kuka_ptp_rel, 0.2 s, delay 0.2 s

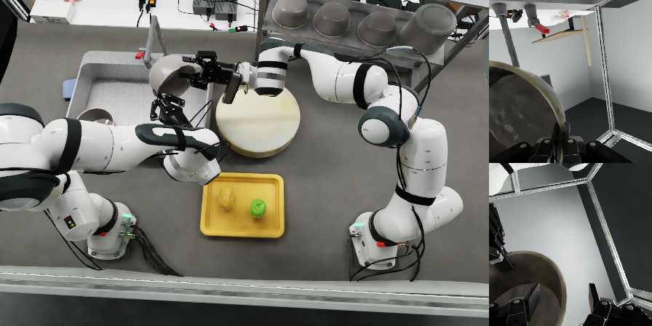R joints 24 42 30 -86 117 115 141, 431 216 427, -15 91 38, 33 -31 89, 60. L joints -55 -3 -17 -147 79 75 46, 372 310 365, 80 59 12, -60 78 16, 8. Camera -190 7 1220, 35 0 -94, 4 -100 1

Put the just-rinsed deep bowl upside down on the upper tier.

R: PTP_REL {A1 -0.05, A2 -0.02, A3 0.07, A4 -0.04, A5 0.00, A6 0.03, A7 -0.02}
R: GRIP(59.8)
L: PTP_REL {A1 0.02, A2 0.12, A3 0.03, A4 0.11, A5 -0.07, A6 0.19, A7 -0.13}
L: GRIP(0.2)
